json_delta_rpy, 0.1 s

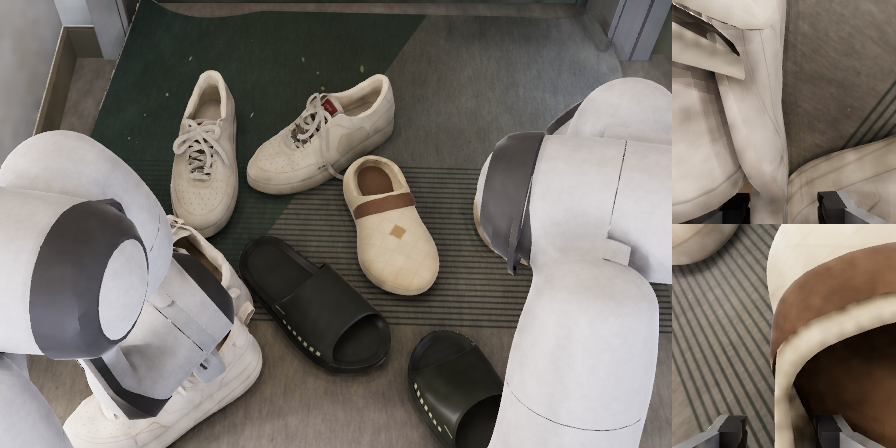R 491 -380 53, 0 32 -95, 79 -59 -20, 37. L 372 170 87, 16 -17 -97, 84 53 4, 38. Camera -170 -31 1133, 57 0 -82, 0 -100 0

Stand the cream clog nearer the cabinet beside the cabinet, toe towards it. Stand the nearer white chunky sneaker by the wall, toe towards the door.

{"right": {"position": {"x": -0.3, "y": 0.1, "z": -0.4}, "rotation": {"roll": 0.1, "pitch": 0.2, "yaw": 0.1}, "grip": 0.00}, "left": {"position": {"x": -0.3, "y": 0.1, "z": 0.6}, "grip": 0.00}}
